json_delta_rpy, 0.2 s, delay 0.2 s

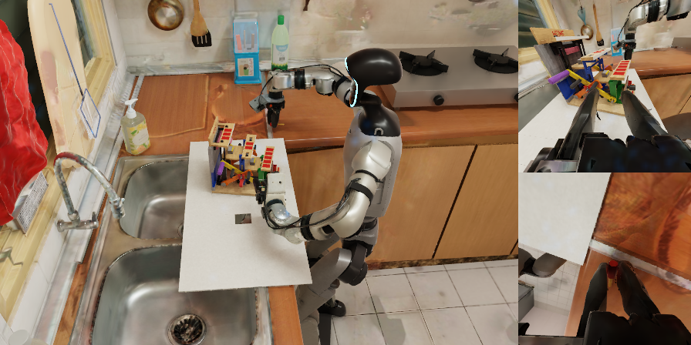R 307 -292 42, 3 8 -100, 53 -85 -5, 12. L 282 102 104, 37 -93 -7, -93 -36 -13, 31. Camera 143 1033 919, 12 -76 -64, -99 -16 0

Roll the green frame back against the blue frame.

{"right": {"position": {"x": 1.8, "y": 8.8, "z": 1.6}, "rotation": {"roll": 1.7, "pitch": -1.6, "yaw": 1.8}, "grip": 0.00}, "left": {"position": {"x": -5.7, "y": -4.0, "z": 3.0}, "rotation": {"roll": 1.8, "pitch": -1.5, "yaw": -2.2}, "grip": 0.41}}
